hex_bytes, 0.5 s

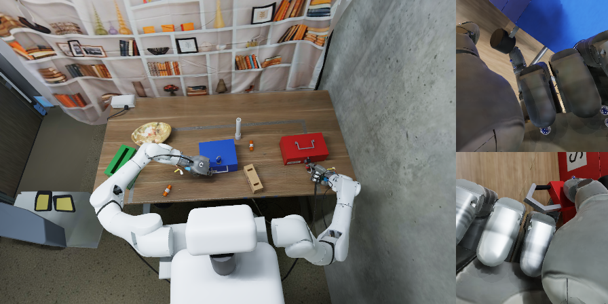R 434 1309 615, -78 32 54, -36 -93 3, 5, tips -49 -153 230, -49 -164 229, -27 -142 136, -6 -143 132, 16 -145 129. L -151 1265 551, -3 97 26, 99 0 13, 38, tips -50 146 227, -49 193 228, -21 153 127, 0 156 123, 20 157 118. Camera 1345, -1 88 47, 100 1 0

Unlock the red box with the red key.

7FC8047FF8008008009F97A98AB8447BE7438448008008008008008008008008007FF8077FE800800800FFF84989A7CB83E75C7D5800800800800800800800800800
